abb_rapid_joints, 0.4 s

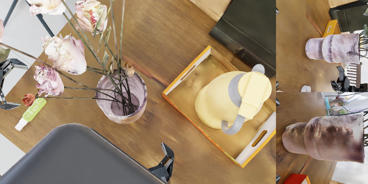R joints 28 -48 50 -119 -5 -4 -6, 159 -10 111, 51 77 -37, 84 -55 0, 107. L joints 51 71 -30 -72 36 -72 -25, 103 363 120, 46 -81 -36, -87 -49 -1, 107. Camera 162 6 902, 15 11 -98, 59 -81 0
T_ROB_R: MoveAbsJ [27.6,-48.0,49.8,-118.7,-5.2,-4.2,-5.9], vmax, fine, tool0;
T_ROB_R: g_MoveTo 106.6;
T_ROB_L: MoveAbsJ [50.7,71.1,-29.9,-71.7,35.8,-71.8,-24.5], vmax, fine, tool0;
T_ROB_L: g_MoveTo 106.6;

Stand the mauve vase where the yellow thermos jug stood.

T_ROB_R: MoveAbsJ [28.7,-50.1,49.3,-118.7,-5.8,-4.9,-6.0], vmax, fine, tool0;
T_ROB_R: g_MoveTo 106.2;
T_ROB_L: MoveAbsJ [51.9,69.6,-31.2,-66.6,41.1,-75.8,-28.4], vmax, fine, tool0;
T_ROB_L: g_MoveTo 106.5;
